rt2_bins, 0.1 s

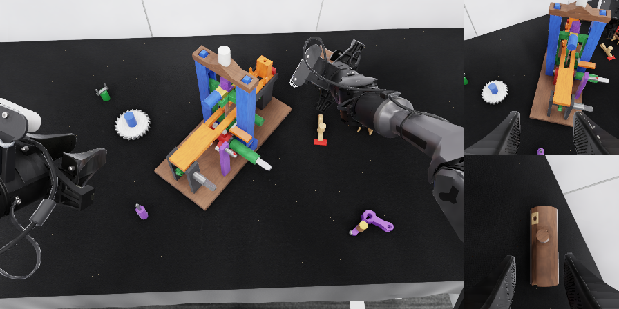R 528 -213 72, 80 -5 -59, 51 -46 73, 36. L 233 181 293, 67 -39 -63, -48 -87 3, 42. Camera 2 -3 704, 47 0 -88, -4 -100 -2

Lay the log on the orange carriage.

0 130 128 127 128 128 128 160 128 128 128 128 128 127 149
